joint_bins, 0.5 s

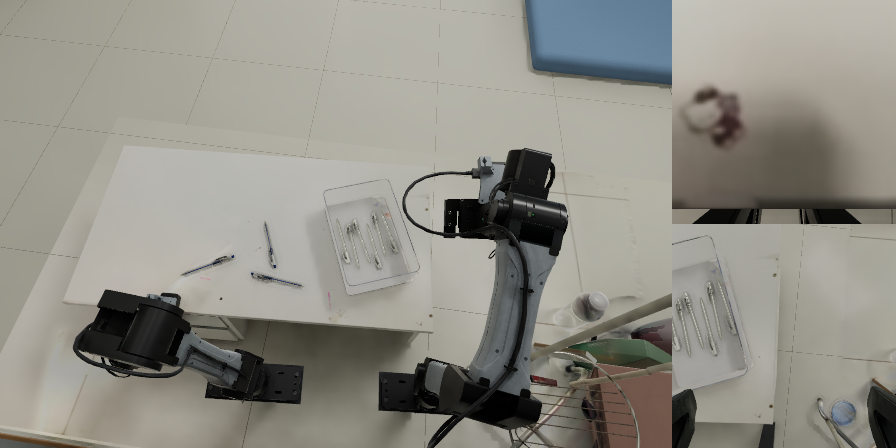R joints -12 77 98 -83 -6 -12, 278 -229 577, 48 1 -88, 4 -100 1, 98. L joints 80 107 34 -11 31 79, 128 423 208, 53 0 -85, 0 -100 0, 24. Camera -104 16 1258, 46 2 -89, 6 -100 1

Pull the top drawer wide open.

128 128 128 128 128 128 255 173 133 137 96 128 181 27
